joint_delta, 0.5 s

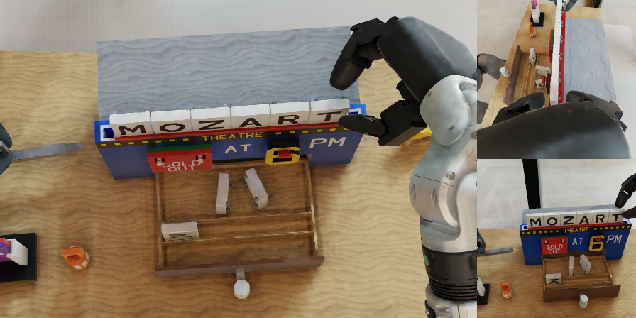R joints -63 -29 11 27 -35 34 55, 408 -104 239, -11 73 -67, 99 14 -1, 27, tips -27 61 125, -26 96 123, -58 39 54. L joints -56 64 -61 21 -29 31 3, 384 240 130, 13 -51 -85, 98 19 3, 4, tips 11 77 121, 10 82 120, 46 35 50. Camera 144 -8 880, 31 0 -95, 2 -100 0

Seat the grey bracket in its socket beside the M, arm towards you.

R536420590288371541521513t500497501i499502500 L417656438278770354546496i500500500
